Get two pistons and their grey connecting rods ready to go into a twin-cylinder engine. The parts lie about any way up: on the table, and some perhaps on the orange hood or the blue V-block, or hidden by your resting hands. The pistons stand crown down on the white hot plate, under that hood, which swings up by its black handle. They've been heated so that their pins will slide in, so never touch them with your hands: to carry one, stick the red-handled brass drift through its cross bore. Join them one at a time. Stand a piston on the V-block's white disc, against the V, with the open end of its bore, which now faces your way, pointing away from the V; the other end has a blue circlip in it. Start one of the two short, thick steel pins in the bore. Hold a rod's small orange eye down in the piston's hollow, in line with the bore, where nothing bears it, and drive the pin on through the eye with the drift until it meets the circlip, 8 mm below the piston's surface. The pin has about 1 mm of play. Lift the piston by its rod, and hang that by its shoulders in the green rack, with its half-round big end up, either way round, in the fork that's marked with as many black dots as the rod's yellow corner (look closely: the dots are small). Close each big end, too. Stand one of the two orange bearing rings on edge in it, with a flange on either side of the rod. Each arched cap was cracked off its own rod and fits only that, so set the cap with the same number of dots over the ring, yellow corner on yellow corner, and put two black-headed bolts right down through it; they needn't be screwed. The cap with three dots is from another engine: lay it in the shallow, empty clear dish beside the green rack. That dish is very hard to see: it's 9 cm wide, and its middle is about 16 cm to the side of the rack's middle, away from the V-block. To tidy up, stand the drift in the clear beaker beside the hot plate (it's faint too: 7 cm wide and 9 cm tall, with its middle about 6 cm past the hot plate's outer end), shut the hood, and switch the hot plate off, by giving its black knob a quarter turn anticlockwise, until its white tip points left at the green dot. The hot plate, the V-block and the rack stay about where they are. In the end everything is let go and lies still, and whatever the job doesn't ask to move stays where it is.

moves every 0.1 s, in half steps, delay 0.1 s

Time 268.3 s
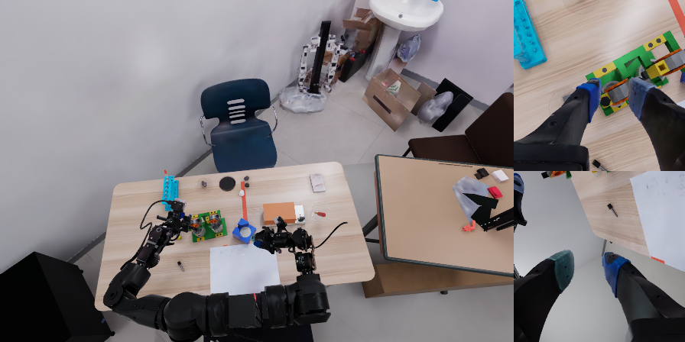C561 R480766321410543511538587467024e532748263 L416762348516576562596502473022e391710265

L459532466480470502500
L459538462478468502500
L463540459478470500500e503516488
L470544457478470498500e503520486
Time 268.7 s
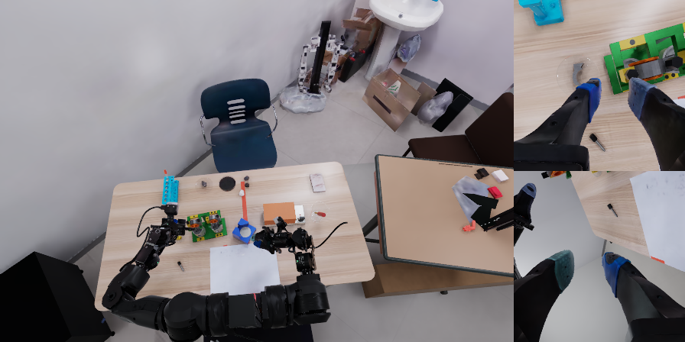C561 R480766321410543511538587467024e532748263 L408767342502585553600501495022e391710264

L474548456480470496500
L476552452478472496500
L485532471486482499500
L487534469486482497500
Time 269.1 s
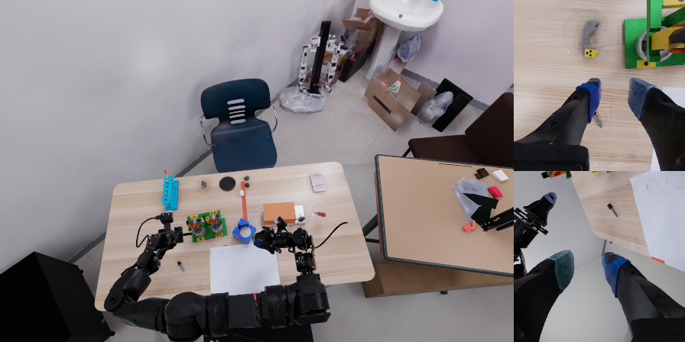C561 R480766321410543511538587467024e532748263 L403776334494591541599500514022e391713262

L488546457482476494500
L489538467486482497500e509528489
L493538467486484497500e511534487
L492546459485476493500
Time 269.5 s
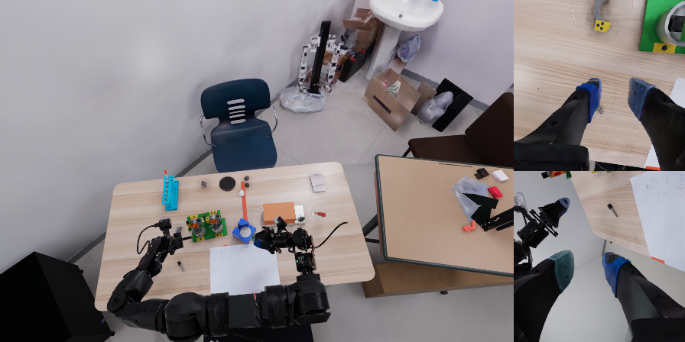C561 R480766321410543511538587467024e532748263 L401783327492595530596499527022e392716261

L491536463486480495500
L495534465486482495500
L497536468486482495500
L497538464486482495500e517534487
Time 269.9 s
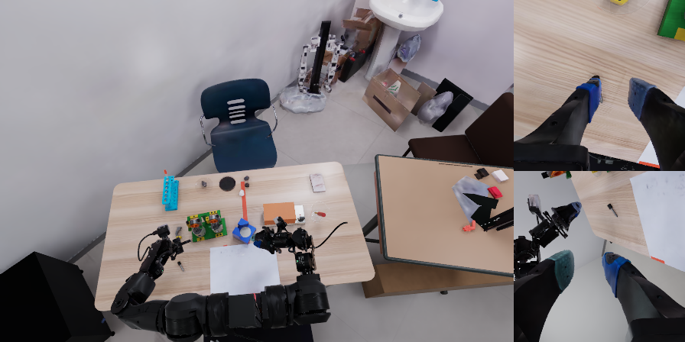C561 R480766321410543511538587467024e532748263 L400791320492598520592499540022e394720260

L498522478492488495500e517532485
L498518482494488495500
L496518482492490497500
L498520482492490497500
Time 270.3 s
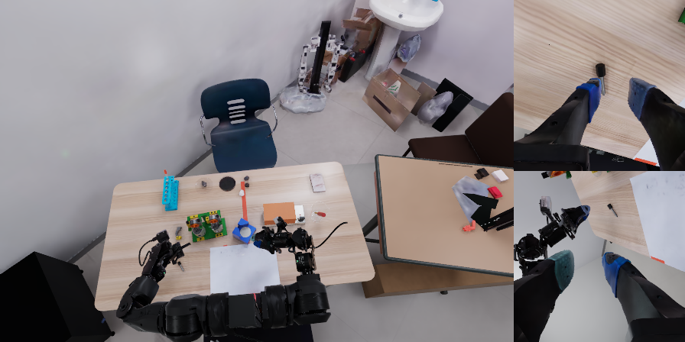C561 R480766321410543511538587467024e532748263 L400796315494599513588499548022e396724258

L497516486494492497500e513520493
L499514486494492497500e515522491
L499512488496492498500
L497512488496494500500
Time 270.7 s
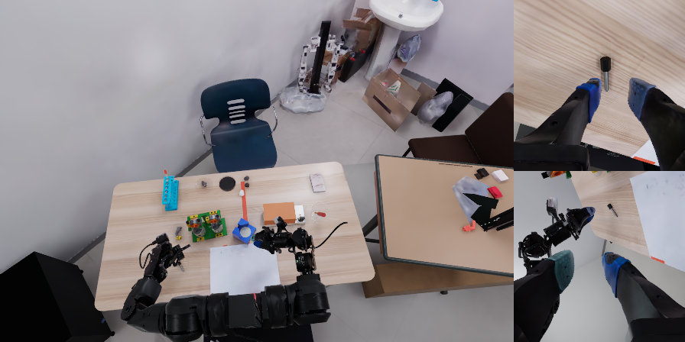C561 R480766321410543511538587467024e532748263 L400799313495599509585499552022e398727257

L497512488496494500500
L497510490496494500500
L497504494
Le506508497
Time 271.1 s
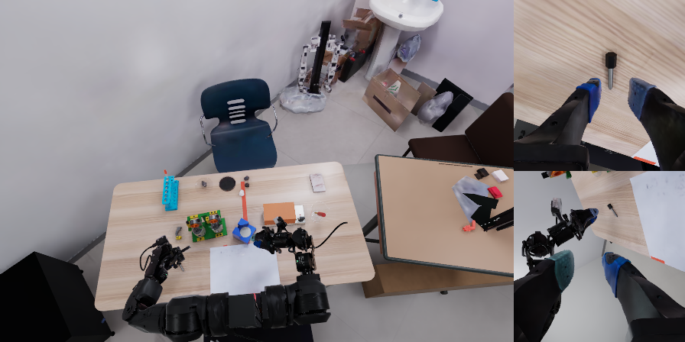C561 R480766321410543511538587467024e532748263 L400801311495600506584501555022e399728257

Le506508497
hold
hold
hold
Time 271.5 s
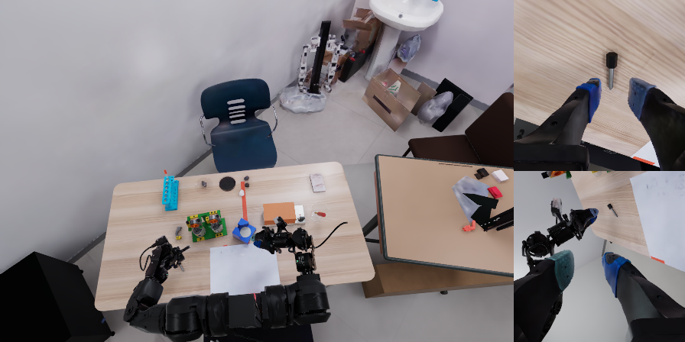C561 R480766321410543511538587467024e532748263 L400801311495600506583501555022e400729257

L498518504502498500507
L499532506502498500507
L501526506
L497520506
L497520508
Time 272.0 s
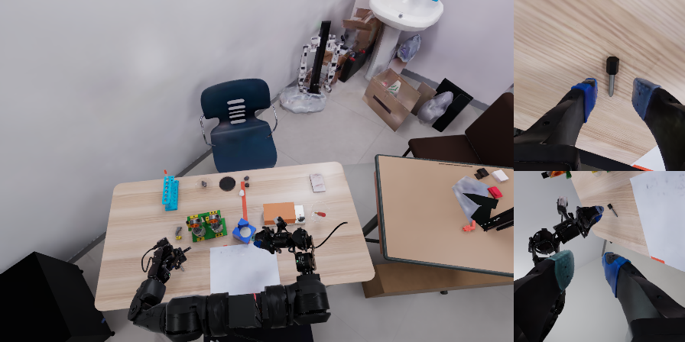C561 R480766321410543511538587467024e532748263 L400806310496600506582500557028e402732258

L500520504
L500516504
L497508506
L499510506
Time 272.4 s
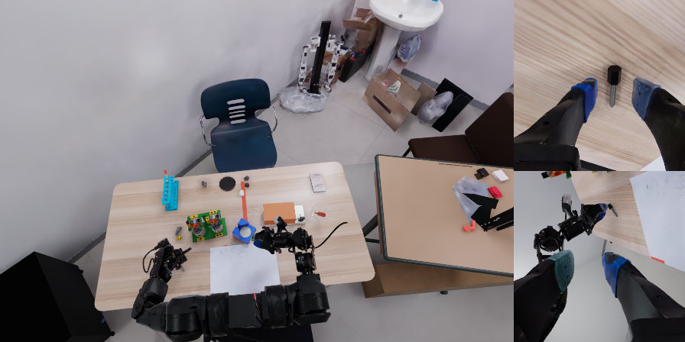C561 R480766321410543511538587467024e532748263 L400809311496600506582500557028e403733259

L499512506e516514505
L500514504e516514503
L502510504
L500506500
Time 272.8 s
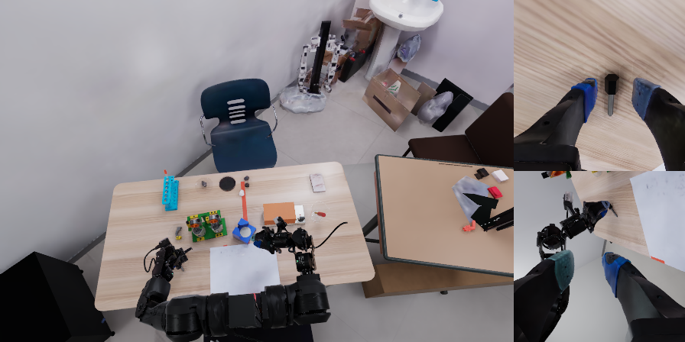C561 R480766321410543511538587467024e532748263 L399812312495600507583500556028e405735260

hold
hold
hold
L500500502500498500471
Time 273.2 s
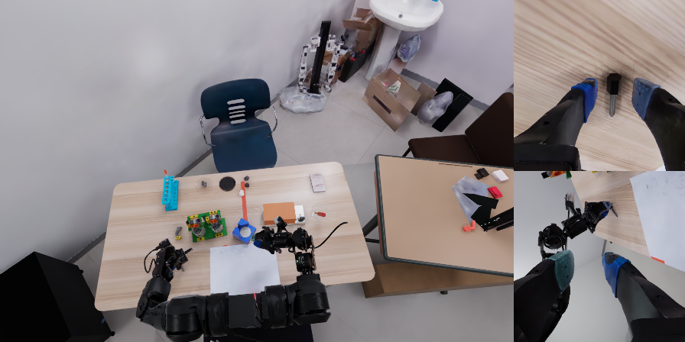C561 R480766321410543511538587467024e532748263 L400812311495600506583500556028e406735260

L500498502500498498471
L502498502500500498485
L500500502500500500489
L500500502500500500489
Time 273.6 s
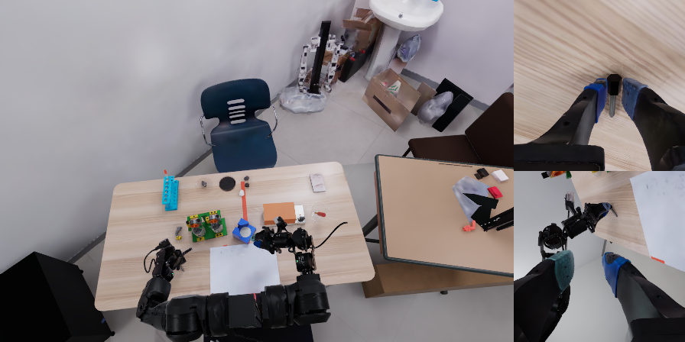C561 R480766321410543511538587467024e532748263 L399812311495600506583500556012e406735260

L500500502500500500489
L502466498
L502434496
L507430515517504508490
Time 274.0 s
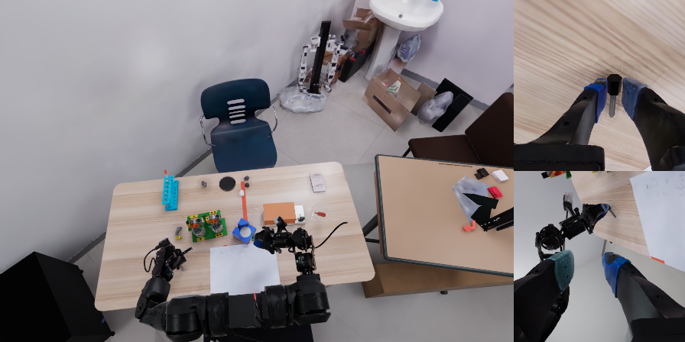C561 R480766321410543511538587467024e532748263 L400808311495600506582500557012e405734259

L520446528529508513490
L536458529531512513490
L533460531533510515490e515514463
L531460531535510515490e521520464
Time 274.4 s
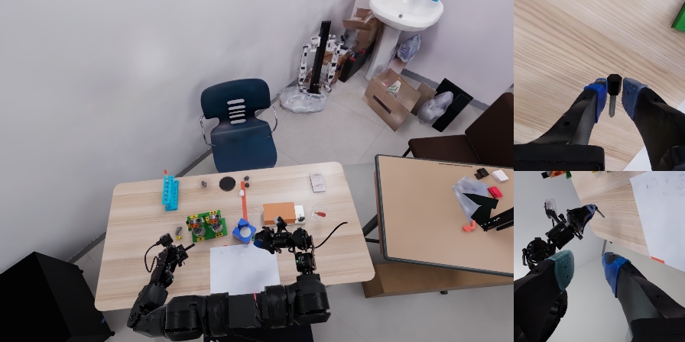C561 R480766321410543511538587467024e532748263 L404797317488596525585497553012e402732252

L540462530535510511490
L534460529533510513490
L533458531533510513490
L533458531535510513490e538526473
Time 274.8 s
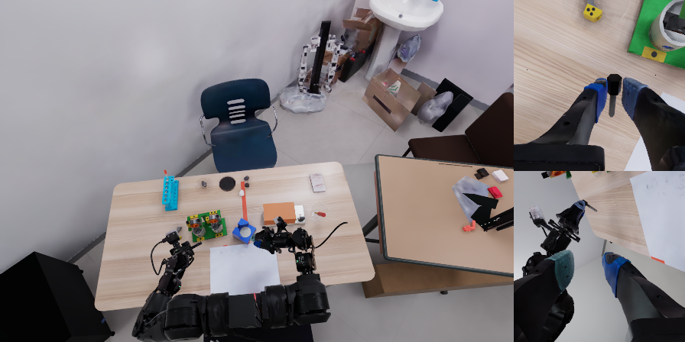C561 R480766321410543511538587467024e532748263 L410789324481585549589494546012e406735247

L534460529535510513490e547532472
L536462527533506511490
L532460529533508513490
L535460531533510513490
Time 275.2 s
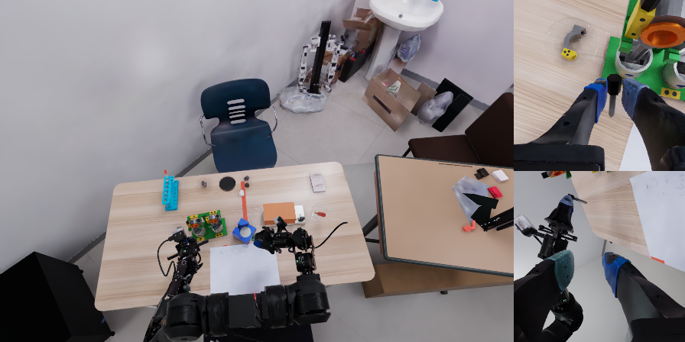C561 R480766321410543511538587467024e532748263 L415780332476567570592492539012e414740243

L538466527531510513490e551524486
L539462532533510513490e559528489
L531462531533506511490
L525460530533506515490
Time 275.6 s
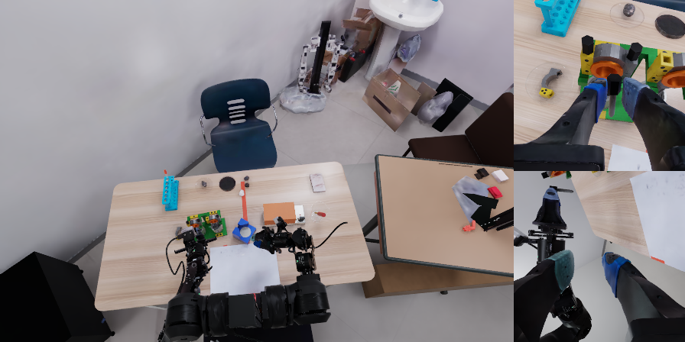C561 R480766321410543511538587467024e532748263 L423771339476545586595493530012e422744241

L532464529533508515490
L535462533533510513490e535514509
L535462533533510513490e537514513
L529462531533508513490
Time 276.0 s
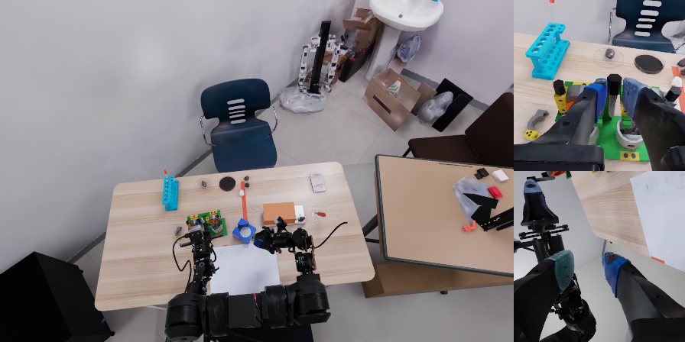C561 R480766321410543511538587467024e532748263 L430763345479521595597496523012e427746243

L527464531531508515490
L520490520517506508490
L511510509508502503490
L504518502
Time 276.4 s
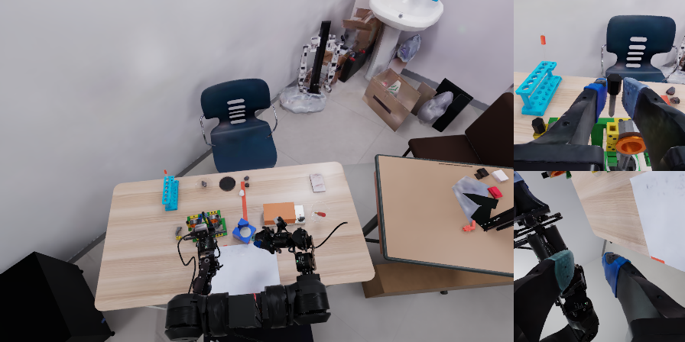C561 R480766321410543511538587467024e532748263 L433758350481502598598499519012e431748247

L506516503
L504512502502502500490
L506512503
L504508502
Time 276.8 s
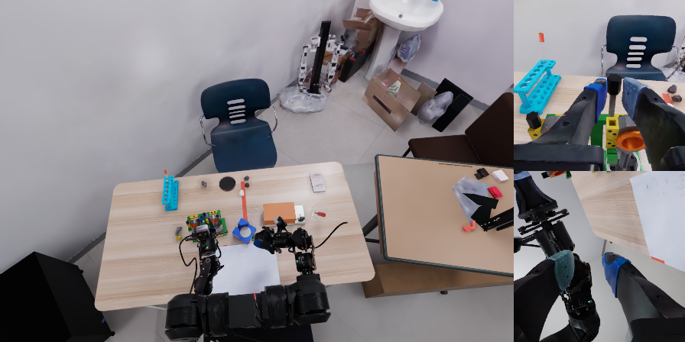C561 R480766321410543511538587467024e532748263 L433761351481501598598500519012e432748247

L504502502
hold
hold
hold
hold
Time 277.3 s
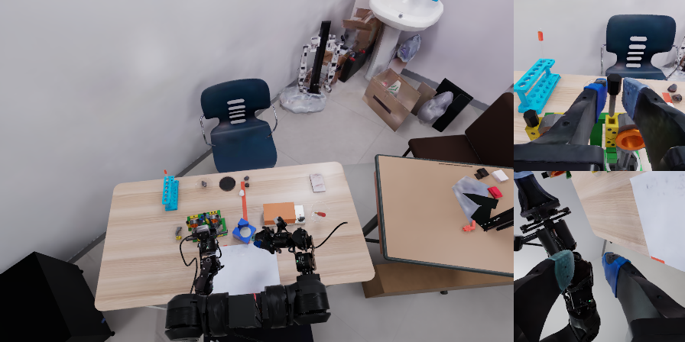C561 R480766321410543511538587467024e532748263 L434762351481501598598500519012e432749248

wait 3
L500508500
L502514500
L500522500
L500520500
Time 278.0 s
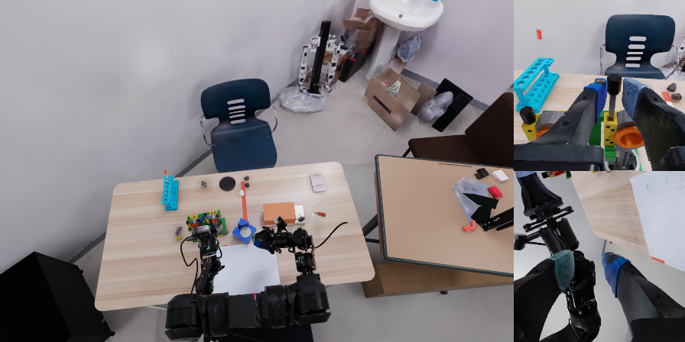C561 R480766321410543511538587467024e532748263 L434763351482500598598500518012e433749248

L498516500
L498512500
L498514500
L498516500
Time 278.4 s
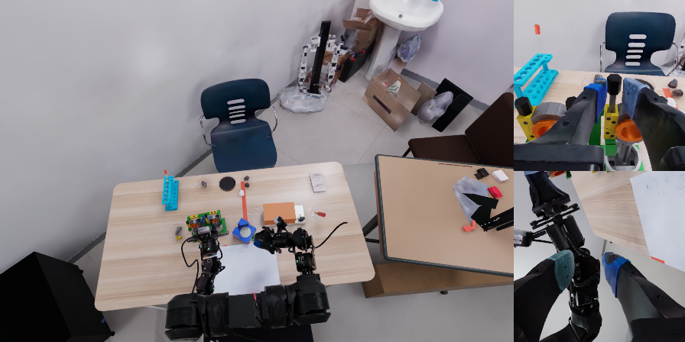C561 R480766321410543511538587467024e532748263 L434766351482500598598500518012e433749249

L498516500
L498512500
L498506502
hold
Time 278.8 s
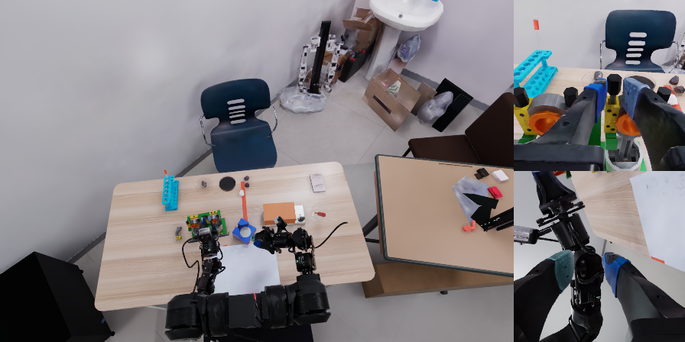C561 R480766321410543511538587467024e532748263 L434769351482501598598500518012e434749250

hold
hold
hold
L498500500498500502514
L500500500498500502511
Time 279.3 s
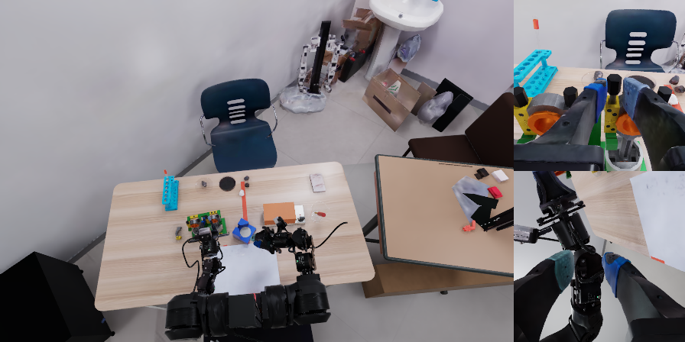C561 R480766321410543511538587467024e532748263 L434769351482501598598500518013e434749250

L498500498500500502507
hold
hold
hold
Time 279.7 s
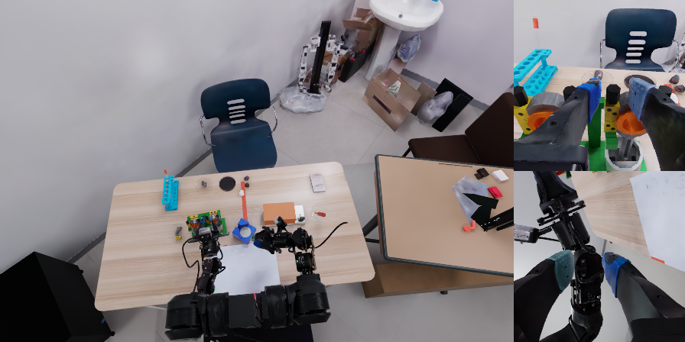C561 R480766321410543511538587467024e532748263 L434769351482501598598500518022e434749249

R516506497509498487500 L504490472
R532512497520498476500 L509482443498500500500
R526510496516498481500 L506494450
R529510494516496479500 L500506460486504499500
R541512496521496472500 L492512457474508500500
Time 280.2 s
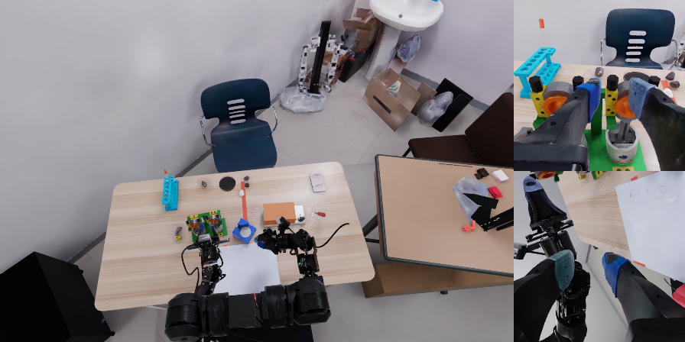C561 R485768321416552514548584476024e535747261 L435767343482503598598500518022e432747241

R545512494523496468500 L488516449468510499500
R543512492525496468500 L486516449466510497500
R543512492525494470500e548478476 L486516451466510497500
R545512492523494470500e550474476 L488516451466512499500
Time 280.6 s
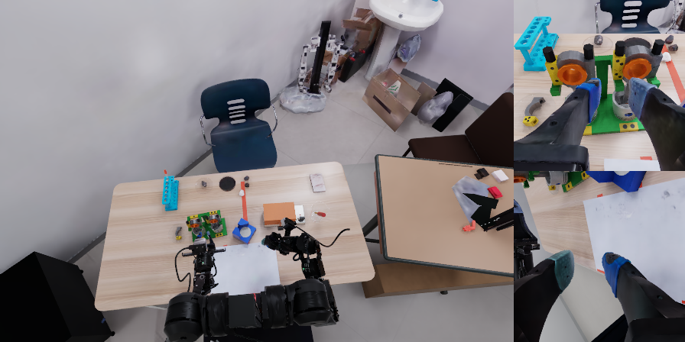C561 R494771320429567522566574491024e541745257 L433771334489526596599502511022e424742233

R543514490523494468500 L488516451466512499500
R539512489523494470500 L486516453466510499500
R539512489523494470500 L486516453466510499500
R543512492523494468500 L486516453466510499500
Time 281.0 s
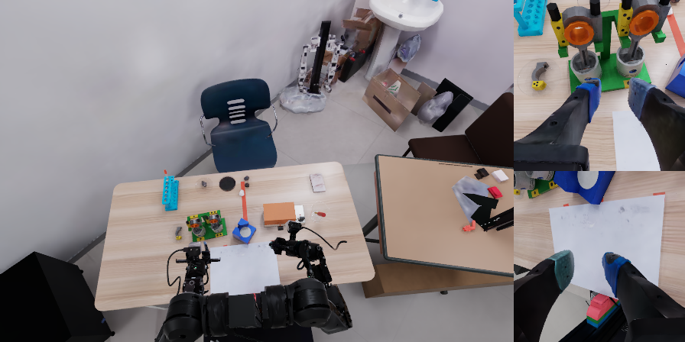C561 R503773319444576532581558504024e548740252 L430774324497549587600503502022e416735228

R541512490523494470500 L486516453466510499500
R543510492523496470500 L488516453466512499500
R543510490523496470500 L488514457472510500500
R543510492523494470500 L489514463476508500500
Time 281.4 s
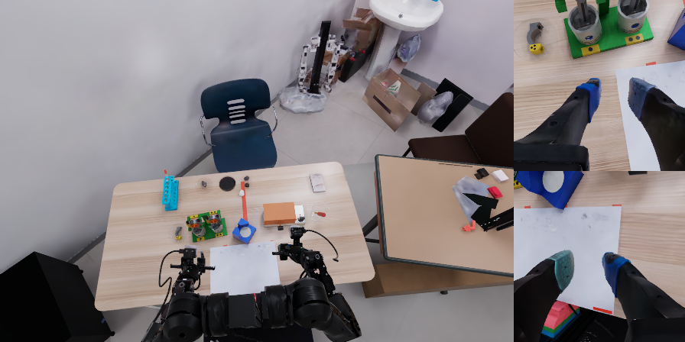C561 R512776318461581544592537515024e552736245 L428778314504568573600501494022e409729227

R539512489521494472500 L492512473482506500500
R533510491518496476500 L493506483488504501500
R523508492514496481500 L497504488492502499500
R519506494509496487500 L499502494
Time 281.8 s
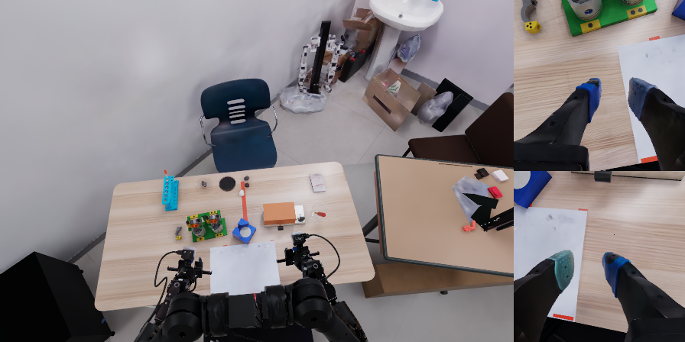C561 R520778317475580555596516521024e554731239 L426780310506576565600501490022e406725226

R516504495507498489500
R514506495507498489500
R514504495507498491500
R514506495505498490500
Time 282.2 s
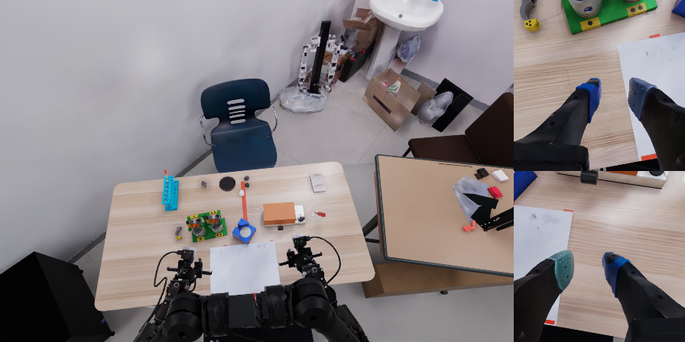C561 R523779317480578560597506524024e555729237 L426780309506576564599500490022e406725226

R514506495505500490500
R510504497505500492500
R504506496
R500504496
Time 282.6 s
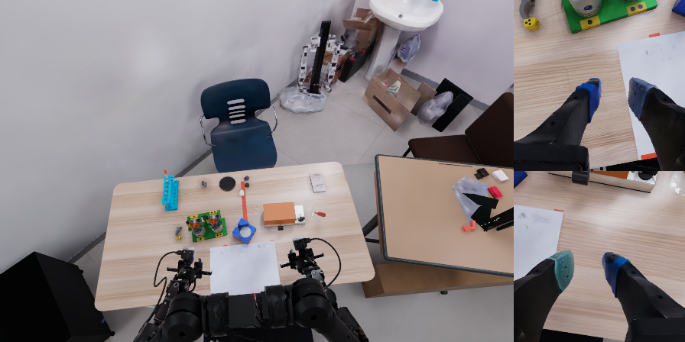C561 R525779316484576563597500525024e555728236 L426780309506577564599500490022e406725226

hold
hold
hold
hold
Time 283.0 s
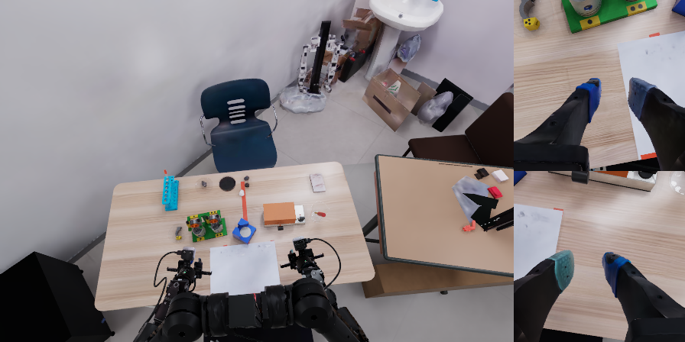C561 R525779316484576563597500524024e555728236 L426780309506577564599500490022e406725226

hold
hold
hold
hold
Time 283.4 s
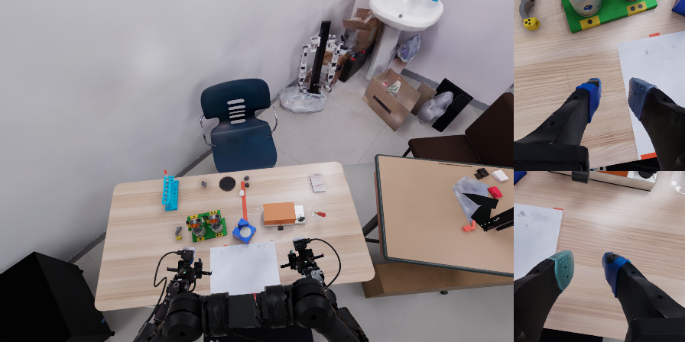C561 R525779316484576563597500524024e555728236 L426780309506577564599500490022e406725226

hold
hold
hold
hold
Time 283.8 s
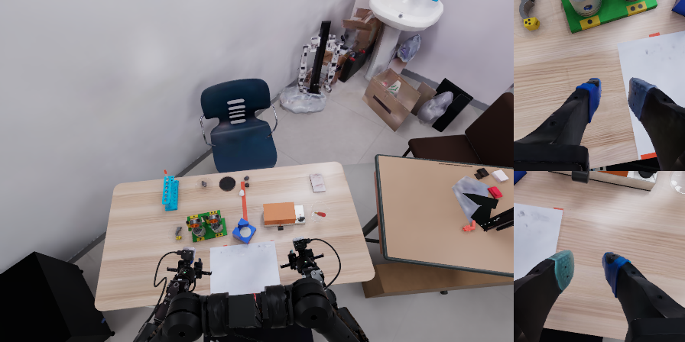C561 R525779316484576563597500524024e555728236 L426780309506577564599500490022e406725226

done
